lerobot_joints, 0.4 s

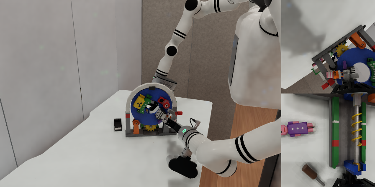R joints 77 86 -26 62 -35 6 261, 433 -202 18, 31 14 -94, 86 39 34, 14. L joints 12 -106 -52 -67 -147 48 -184, 254 37 112, 51 -83 -21, 78 33 54, 12. Camera 117 763 515, 32 -88 -37, -94 -34 0
{"right_j1.pos": 76.8, "right_j2.pos": 85.9, "right_j3.pos": -26.3, "right_j4.pos": 61.5, "right_j5.pos": -35.2, "right_j6.pos": 6.2, "right_j7.pos": 261.0, "right_grip.pos": 23, "left_j1.pos": 11.6, "left_j2.pos": -106.4, "left_j3.pos": -52.2, "left_j4.pos": -66.6, "left_j5.pos": -147.1, "left_j6.pos": 48.1, "left_j7.pos": -183.6, "left_grip.pos": 19}

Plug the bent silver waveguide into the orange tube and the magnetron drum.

{"right_j1.pos": 76.8, "right_j2.pos": 85.9, "right_j3.pos": -26.3, "right_j4.pos": 61.5, "right_j5.pos": -35.2, "right_j6.pos": 6.2, "right_j7.pos": 261.0, "right_grip.pos": 0, "left_j1.pos": 8.7, "left_j2.pos": -107.2, "left_j3.pos": -50.4, "left_j4.pos": -65.1, "left_j5.pos": -149.9, "left_j6.pos": 46.9, "left_j7.pos": -183.5, "left_grip.pos": 0}
